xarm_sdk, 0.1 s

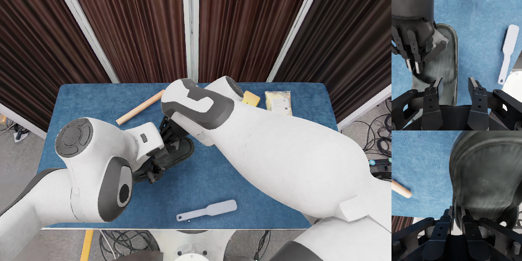R 465 134 153, -21 66 -72, -95 -30 0, 9. L 372 122 220, 15 -23 -96, -85 -52 -1, 40. Camera 199 -8 883, 39 3 -92, 6 -100 -1
right.set_servo_cartesian([465.3, 134.4, 152.9, 180.0, 43.8, -72.7])
right.set_gripper_position(89)
left.set_servo_cartesian([372.0, 121.8, 220.3, -179.7, -15.9, -58.8])
left.set_gripper_position(398)

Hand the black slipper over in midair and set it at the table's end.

right.set_servo_cartesian([465.2, 134.5, 153.6, 179.9, 43.8, -72.5])
right.set_gripper_position(4)
left.set_servo_cartesian([375.1, 117.3, 211.7, -179.7, -15.9, -58.8])
